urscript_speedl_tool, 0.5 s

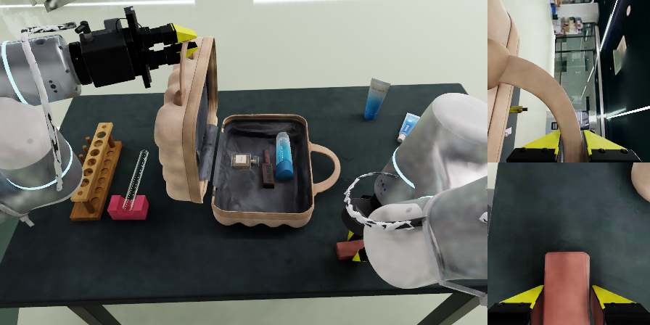R 217 679 342, -26 97 -1, -5 0 100, 36. L -104 322 550, 94 2 35, 3 -100 -2, 14. Camera 699, -2 76 65, 100 3 0

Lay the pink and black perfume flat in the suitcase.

speedl(in_tool([0.052, 0.089, -0.136, 0.00, 0.01, -0.01]), a=5) # right
rq_move(255) # right
speedl(in_tool([0.000, 0.000, 0.000, 0.00, 0.00, 0.00]), a=5) # left
rq_move(255) # left
